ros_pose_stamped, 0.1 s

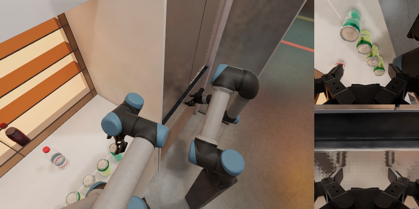R 622 -425 156, 70 43 -58, 52 -85 0, 85. L 291 241 521, -5 50 -86, -99 -11 0, 85. Camera -126 198 1313, 55 -25 -79, -41 -91 0
right_pose: {position: {x: 0.6223, y: -0.4250, z: 0.1560}, orientation: {x: -0.855, y: -0.240, z: -0.443, w: 0.125}}
right_gripper: {position: 0.0846}
left_pose: {position: {x: 0.2911, y: 0.2409, z: 0.5212}, orientation: {x: -0.718, y: 0.645, z: 0.194, w: 0.174}}
left_gripper: {position: 0.0849}

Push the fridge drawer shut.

right_pose: {position: {x: 0.6292, y: -0.4206, z: 0.1570}, orientation: {x: -0.853, y: -0.242, z: -0.445, w: 0.125}}
right_gripper: {position: 0.0850}
left_gripper: {position: 0.0850}
